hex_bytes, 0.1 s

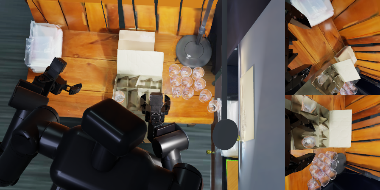R 56 1520 332, 4 70 71, 100 0 -5, 52. L -299 1460 407, 36 82 44, 78 0 -63, 82. Camera 1620, 0 98 22, 100 0 0

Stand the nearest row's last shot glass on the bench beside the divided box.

81E8037EF800800800C78800800800800800800000
